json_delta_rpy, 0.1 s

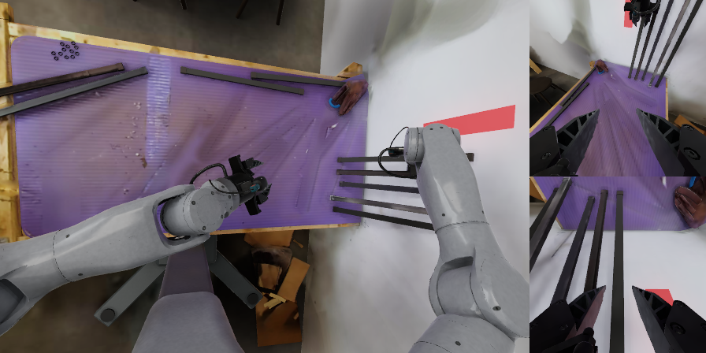R 378 -656 323, -1 -62 -79, 100 -3 0, 39. L 307 -180 323, 31 -71 -63, -92 -40 0, 55. Camera 308 4 967, -1 -28 -96, 3 -96 28

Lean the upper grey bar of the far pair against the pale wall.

{"right": {"grip": 0.48}, "left": {"grip": 0.68}}
